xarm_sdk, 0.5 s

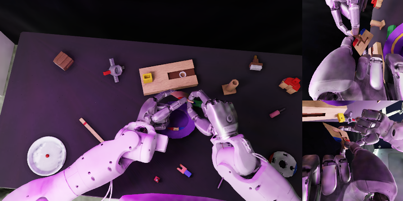R 456 -42 177, 48 71 -51, -87 28 -41, 3, tips -39 -89 193, -39 -99 193, -24 -78 97, -4 -79 90, 16 -86 80. L 466 -17 147, 46 -89 -4, 48 29 -83, 58, tips -50 67 197, -50 137 198, -24 82 99, -5 83 92, 16 87 82. Camera 238 50 953, 26 3 -97, 11 -99 0
right.set_servo_cartesian([455.9, -42.4, 176.7, -141.4, 48.8, -77.1])
right.set_gripper_position(30)
right.move_thumb(-39.5, -89.3, 192.6)
right.move_index(-38.8, -99.4, 193.1)
right.move_middle(-24.5, -78.1, 96.7)
right.move_ring(-3.5, -79.3, 90.3)
right.move_little(15.7, -86.0, 80.0)
left.set_servo_cartesian([465.5, -17.4, 147.4, -92.8, 34.1, -154.3])
left.set_gripper_position(507)
left.move_thumb(-50.5, 66.9, 197.4)
left.move_index(-49.6, 136.9, 197.6)
left.move_middle(-24.4, 81.7, 99.0)
left.move_ring(-4.7, 82.8, 92.3)
left.move_little(15.7, 87.2, 81.8)

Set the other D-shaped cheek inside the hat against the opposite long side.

right.set_servo_cartesian([456.3, -42.6, 177.5, -141.1, 48.9, -77.0])
right.set_gripper_position(0)
right.move_thumb(-39.6, -89.1, 192.7)
left.set_servo_cartesian([447.3, 17.7, 149.4, -92.7, 34.1, -154.2])
left.set_gripper_position(530)
